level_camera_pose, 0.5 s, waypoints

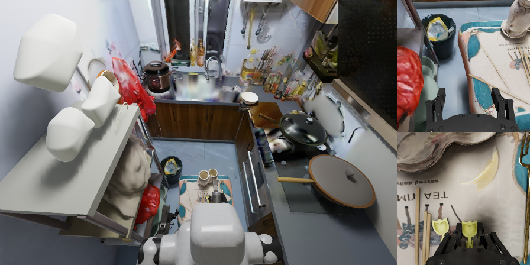R 159 1331 443, 1 94 34, 100 -1 0, 23. L -161 1166 297, 10 58 81, 99 -2 -10, 72. Camera 1351, 2 75 67, 100 -3 0
R540833361501594534600499500023 L460791324510558581599498490072

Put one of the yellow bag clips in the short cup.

R540796374488563576599504512000
